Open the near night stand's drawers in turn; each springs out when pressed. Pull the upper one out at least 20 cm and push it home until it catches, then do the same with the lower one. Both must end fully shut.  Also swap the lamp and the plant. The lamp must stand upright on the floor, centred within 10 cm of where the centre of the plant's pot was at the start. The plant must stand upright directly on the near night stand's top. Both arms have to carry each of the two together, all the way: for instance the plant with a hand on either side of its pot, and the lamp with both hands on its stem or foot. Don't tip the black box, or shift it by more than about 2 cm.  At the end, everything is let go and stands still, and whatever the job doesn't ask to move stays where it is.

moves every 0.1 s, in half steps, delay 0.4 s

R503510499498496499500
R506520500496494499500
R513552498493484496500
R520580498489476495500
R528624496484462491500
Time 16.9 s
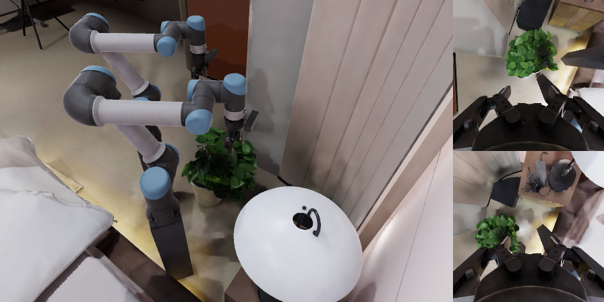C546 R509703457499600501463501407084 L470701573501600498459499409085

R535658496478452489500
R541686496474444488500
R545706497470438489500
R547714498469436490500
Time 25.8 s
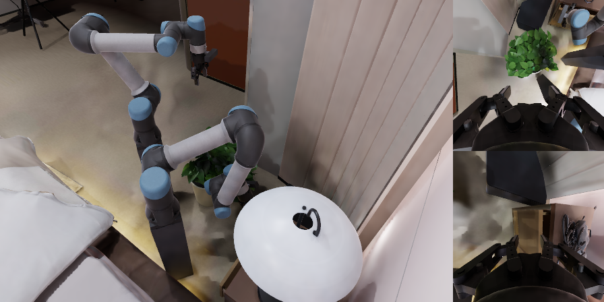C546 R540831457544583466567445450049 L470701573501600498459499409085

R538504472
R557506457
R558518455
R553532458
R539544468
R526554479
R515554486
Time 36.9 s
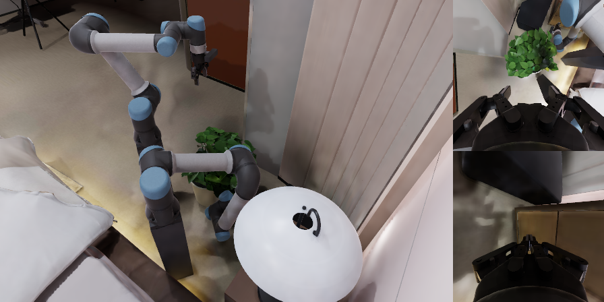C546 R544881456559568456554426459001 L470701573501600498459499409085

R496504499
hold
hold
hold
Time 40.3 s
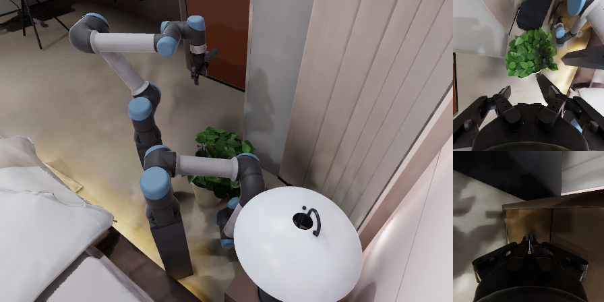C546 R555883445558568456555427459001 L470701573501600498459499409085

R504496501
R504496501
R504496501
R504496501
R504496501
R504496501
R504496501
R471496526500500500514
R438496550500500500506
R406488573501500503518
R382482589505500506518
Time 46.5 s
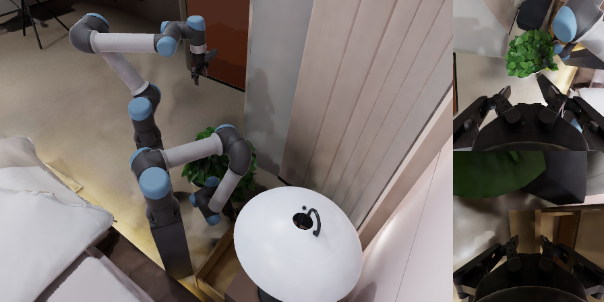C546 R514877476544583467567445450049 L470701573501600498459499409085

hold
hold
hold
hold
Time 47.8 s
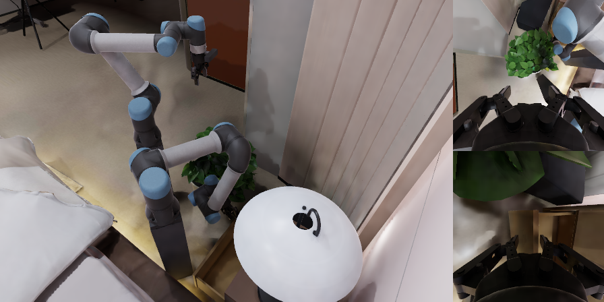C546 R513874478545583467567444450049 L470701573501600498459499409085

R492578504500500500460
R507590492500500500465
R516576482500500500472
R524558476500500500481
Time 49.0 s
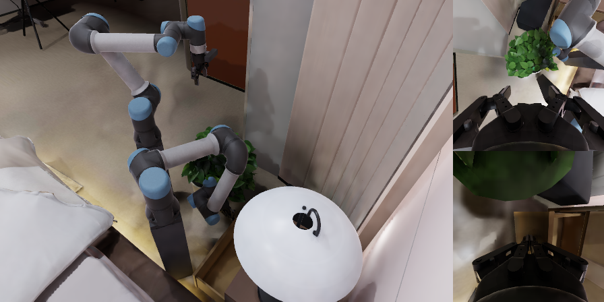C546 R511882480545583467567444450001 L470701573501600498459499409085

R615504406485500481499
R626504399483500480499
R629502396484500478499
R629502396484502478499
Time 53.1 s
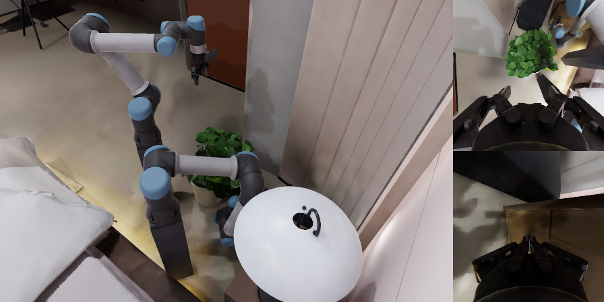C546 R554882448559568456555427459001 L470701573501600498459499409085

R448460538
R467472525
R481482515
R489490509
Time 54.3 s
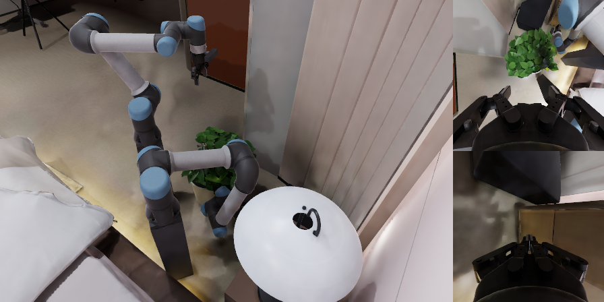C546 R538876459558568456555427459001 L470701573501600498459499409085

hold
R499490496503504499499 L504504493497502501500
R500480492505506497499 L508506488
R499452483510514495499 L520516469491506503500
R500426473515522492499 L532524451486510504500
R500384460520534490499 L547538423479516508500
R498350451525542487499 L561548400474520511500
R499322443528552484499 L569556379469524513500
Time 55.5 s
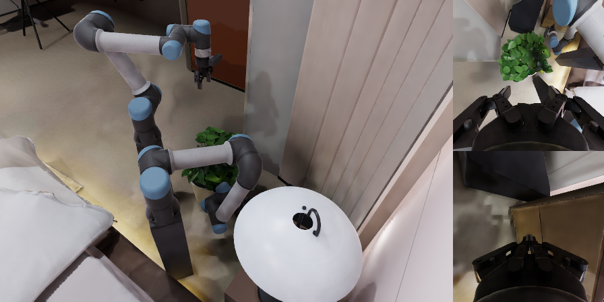C546 R538862455556569454545429447001 L475705565498599490454490412085

R488280440517566486499 L581562347463528511500
R486280443512564489499 L582560345462528509500
R483280447509562490499 L582560345462530507500
R482278450505558489499 L581560347463530505500
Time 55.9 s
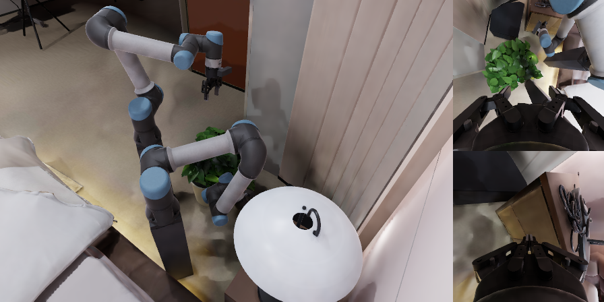C546 R538838448549571450525433430001 L484713549491597477446475420085

R483278453504556489499 L581560347463530503500
R483278455504552487514 L579560349466528500494
R484278457506548487505 L578558351467528498494
R485278455511544485511 L577560348468528496489
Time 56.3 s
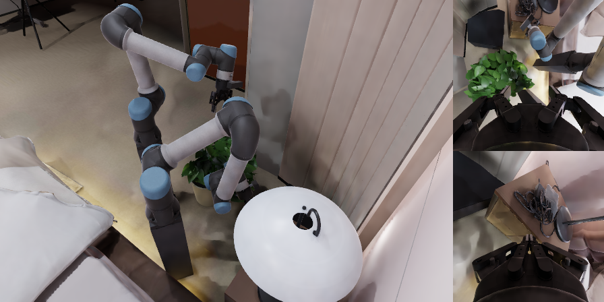C546 R537811442538572442502437422001 L494720531483592463439461431085

R487278456514542481511 L576560346468528496489
R487278454519540479510 L575562341466530494486
R490278453522538476509 L577564335464530493489
R495280448525536472515 L579566330461530490486
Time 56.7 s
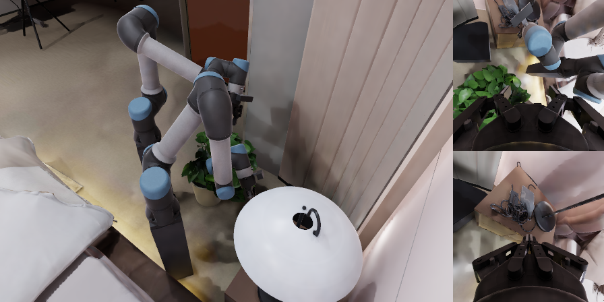C546 R536784437529572437481439423004 L503728513477585453432452445083

R500280446529536469513 L580566324459530489487
R505282439529534467516 L583570316454530488486
R508282433527534467513 L586572311450530486488
R513286426525534468515 L588576307444530485486
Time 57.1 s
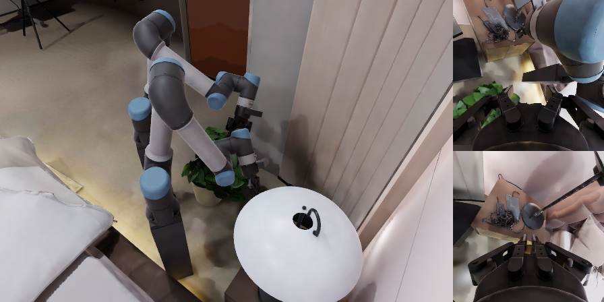C546 R535757432525574437464447423013 L512735494473579445425447461072

R517290419522534469513 L590578306440530483488
R522298409521536473515 L592582307437528480487
R527304400521538473512 L593584309436528478488
R535316387523538474509 L595584310439528473492
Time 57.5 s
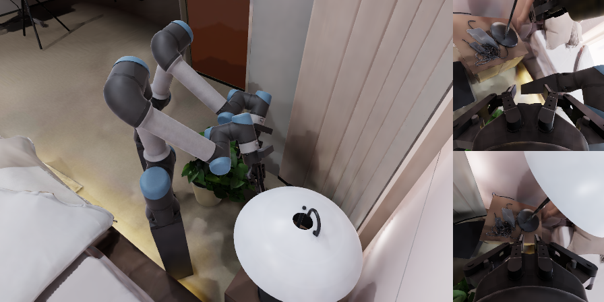C546 R536731425526577443446462424026 L523743473469569434419445481060

R543324377525540472507 L595584310445528468494
R549338369528540471500 L592576307456524461500
R556350360531540468500 L591568302465522458500
R561362353534538465500 L589550297477516453500
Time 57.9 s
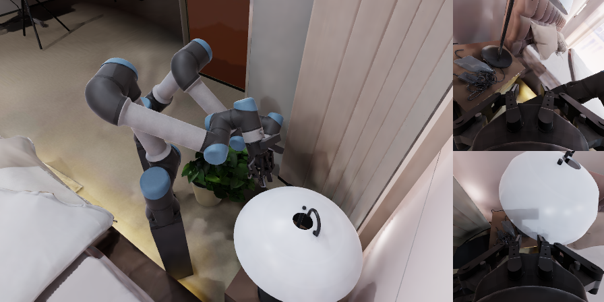C546 R539707415528579446432476431039 L534752450465553423414450504048

R564372350537536461500 L588534293486512450500
R561384352535530461500 L580512299495506450500
R556394354535528461500 L576494306498500451500
R546410372530522465500 L563480333501496458500
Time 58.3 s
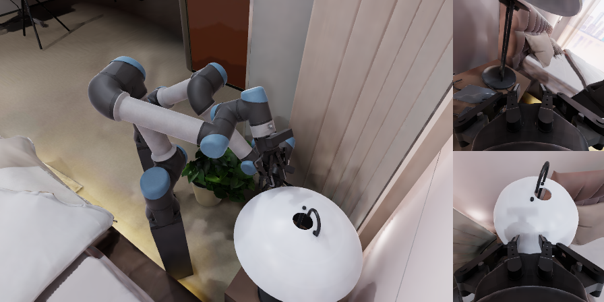C546 R545687400529582450419493441044 L546761427464543417409466522044

R538426391524518470500 L551472359503494465500
R526446416518512476500 L535474394502494473500
R520462437514508483500 L525478422502494482500
R513478458507506490500 L516486450502496488500
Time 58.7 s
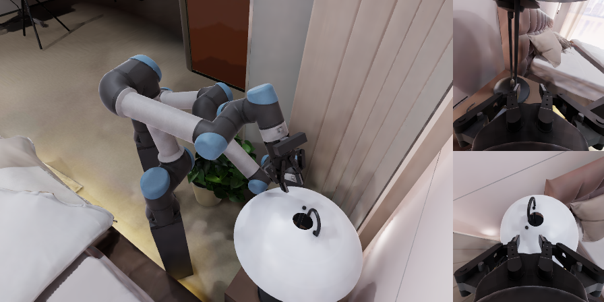C546 R552672382536583458413514453044 L556763403470546416404486526044

R508488473506504494500 L510494469500498494500
R505496485 L503500482
R503498490 L501502490
R502500492 L500504494
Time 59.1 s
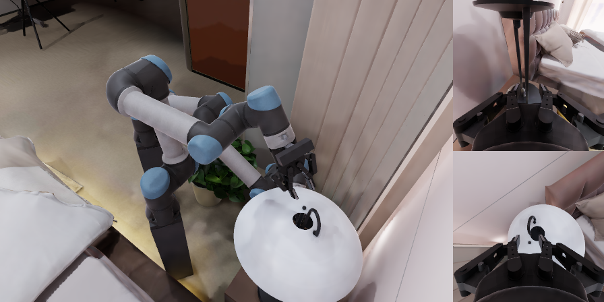C546 R556664372543582462413528460044 L562760389479550416403498524044

R502502494 L499504496
R502502494 L499504497
R501502496 L498504499
hold
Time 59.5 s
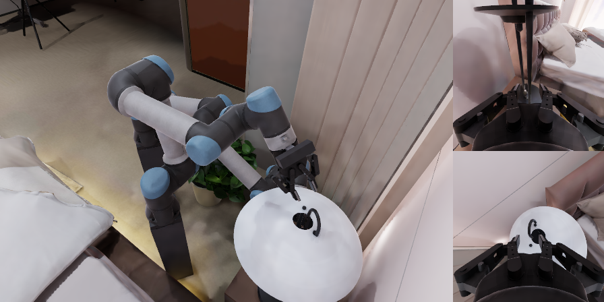C546 R556663370545582463413530461044 L562759386480550416403500523044

hold
hold
hold
hold
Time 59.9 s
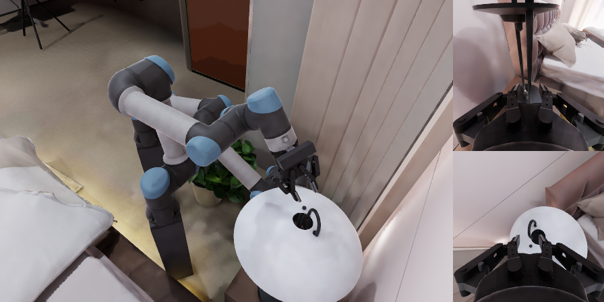C546 R556663369544582464413530462044 L562759386480550416403500523044

R505510497 L497506491
R511518491 L496510480
R522536482 L491518455
R532554472 L487526435
R537562470 L485530428
R537566470 L485532428
R532560472 L486530437
R527554475 L488528444
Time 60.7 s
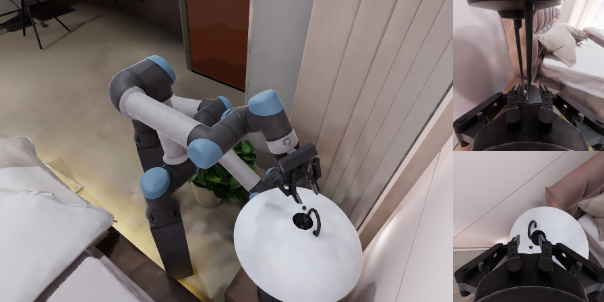C546 R558665368544582464413530462044 L562761384480550416403500523044

R518540483 L491520462
R512526489 L496512474
R506516494499500502482 L498506485500502500482
R503510497499500502482 L500502492500502500482
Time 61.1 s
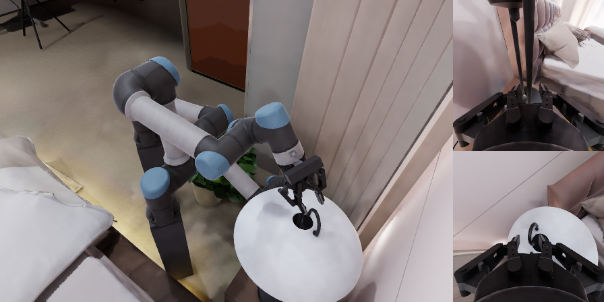C546 R562672364544582464413530462044 L560765376480550416403500523044

R503508499499500502482 L499500496500500500482
R502504501
R501502503498500499491 L501498498500500500492
L500498500
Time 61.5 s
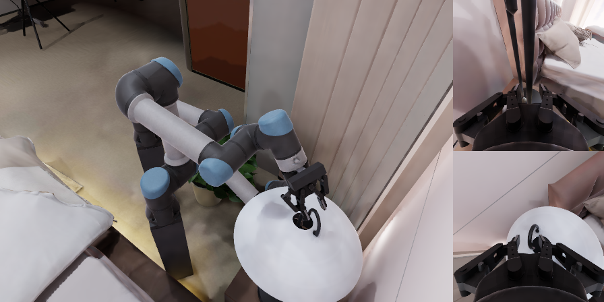C546 R564675363544582464413530462044 L559767372480550416403500523044

hold
hold
hold
hold
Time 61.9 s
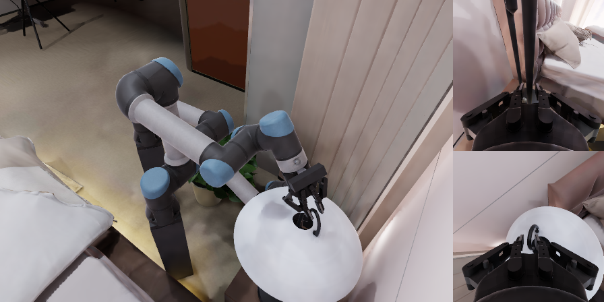C546 R564676362544582463412530462026 L559767371480550416403500523026

hold
hold
R498498499500500500474 L500498500500500500474
R498498499500500500474 L500498500500500500474
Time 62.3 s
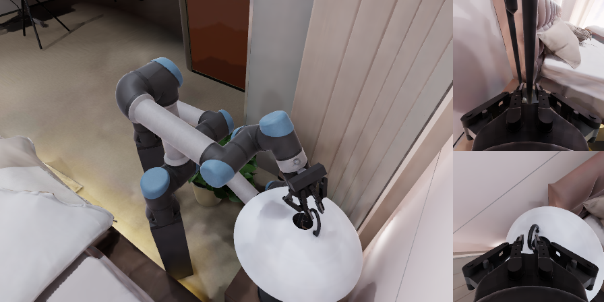C546 R564676363544582463413530462026 L559767371480551416403500523026

R498500499502500501474 L500498500500500500474
hold
R501500498502500501484 L500496500500500500484
R501500498500500500487 L500498500500500500488
R503500499500500500487 L500498500500500500488
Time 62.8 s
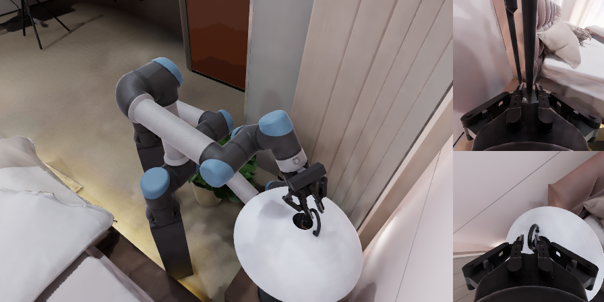C546 R564676363544582463413530462021 L559767371480551416403500523021

R503500499500500500487 L500498500500500500488
hold
hold
hold
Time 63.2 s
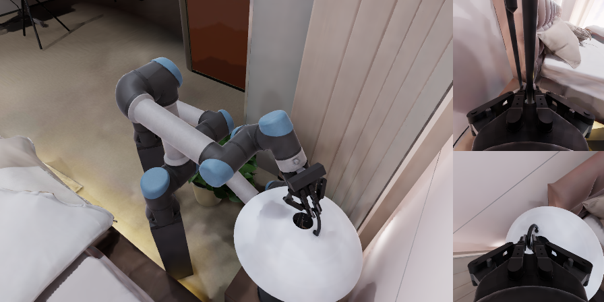C546 R564676363544582463412530462012 L559767372480551416403500523012

hold
R499494502 L497492501
R497488503 L495486503
R492476506 L492472506
R488462511 L487458508
R484452512 L484450510
R483444514 L484442510
R486452510 L487450507
R489462507 L493460502
R494472505 L496468499
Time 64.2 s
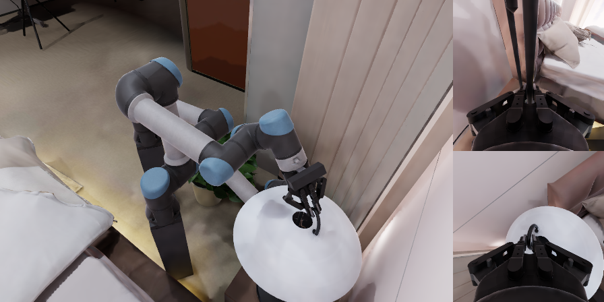C546 R563675363543583464412529462012 L558766372479551417403499523012

R495478503 L499476497
R497482501 L499478496
R498486499 L499482496
R501490498 L499486497
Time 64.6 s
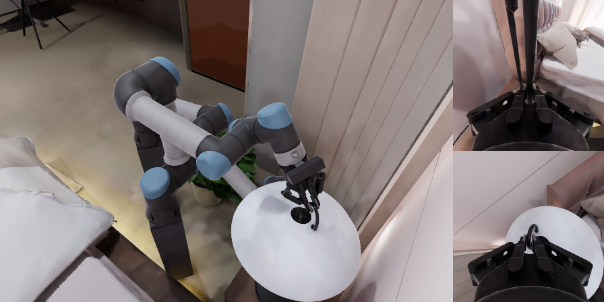C546 R562671364543583464412529462012 L556762374479551417403498523012

R501496498 L499492497
L499496497
hold
R503504499
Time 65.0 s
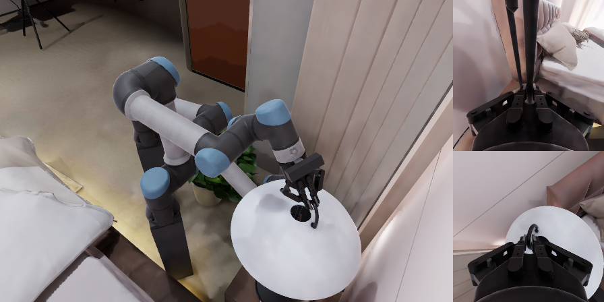C546 R561669365543582463412529462012 L556760374480551416403499523012

R503504499
R502504501
R500504500
R500504500
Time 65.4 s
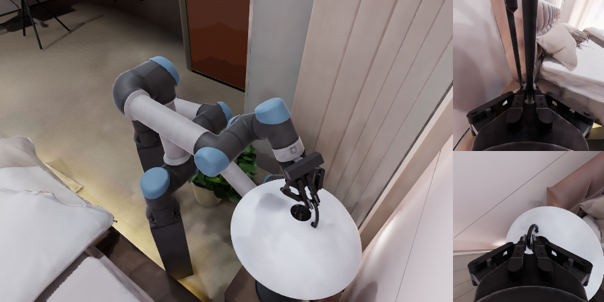C546 R561668365544582463412530462012 L556759373480551416403500523012

R500504500
R500504500
R499500502 L499498502
R499496504 L498494506
R496486511500496500490 L495484511500496500490
R494478519500492500490 L492474518500494500490
R492462533500488500490 L489460530501488498490
R488450544500482500490 L486446539501484498490
R486432565500476500490 L480430557501476498490
R483420581500470500490 L475416572498472499490
R478406602500464500490 L469404591498464499490
R476398618500460500490 L467394607498460499490
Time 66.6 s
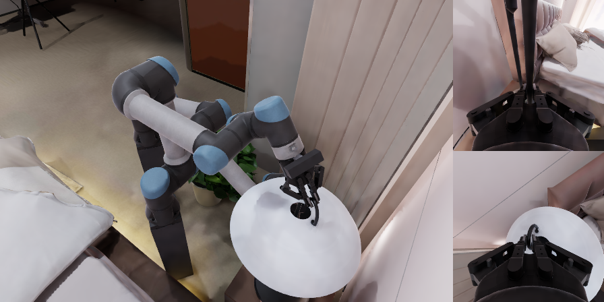C546 R561666366545582464413530460012 L555757375481551416402499521012

R471392633500458500490 L462388620498458499490
R467388645502456501490 L461386632499456497490
R465390652502456501490 L458386640499456497490
R461392658502456501490 L456388646501456498490
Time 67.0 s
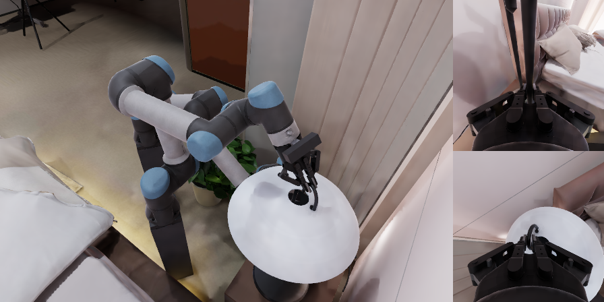C546 R559658374548582469418530450012 L552749383491551415401499510012

R460398661502458501490 L457392650500458500490
R457402665500460500490 L456398654500460500490
R454408668500462500490 L455404658498462499490
R453412672500464500490 L452408659499464497490
